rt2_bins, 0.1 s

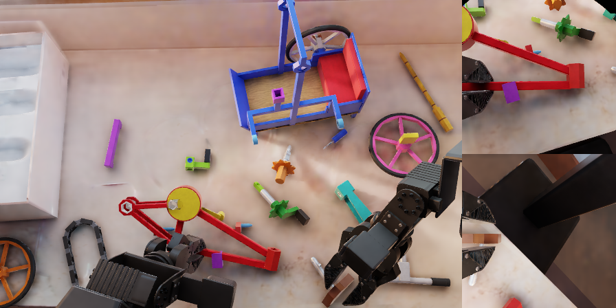R 222 -126 48, -48 34 -81, 70 70 -12, 32. L 282 115 29, 32 -24 -92, -91 21 -37, 12. Camera 159 0 909, 32 6 -94, 2 -100 -6

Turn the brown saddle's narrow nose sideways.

0 127 128 127 128 128 128 186 128 128 128 128 128 128 255
